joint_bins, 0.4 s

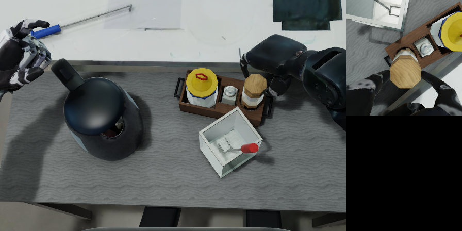R joints -48 -32 37 1 -29 4 50, 476 -90 57, -11 9 -99, 68 73 -1, 41, tips -1 95 169, -4 156 182, -10 98 117, -31 99 119, -48 100 120. L joints -23 44 -5 4 -64 4 -30, 429 257 291, -21 -89 40, 96 -11 25, 61, tips -8 102 160, -6 183 166, 8 110 110, 33 113 109, 41 115 111. Camera 148 -3 849, 31 9 -95, 5 -100 -8

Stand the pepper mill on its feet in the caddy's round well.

131 129 130 132 126 125 123 0 128 128 128 128 128 128 128 128 128 128 128 128 128 128 128 128 128 128 128 128 128 128 189 128 127 128 128 128 128 128 128 128 128 128 128 128 128 128
